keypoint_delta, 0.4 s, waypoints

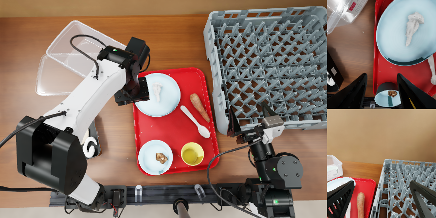R 243 567 180, -20 -1 98, 98 -2 20, 94. L -94 660 244, 2 100 -1, 98 -2 20, 51. Camera 789, 0 95 30, 100 0 0

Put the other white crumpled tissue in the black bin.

R500500500500500500500500500 L577508563504498515495501513
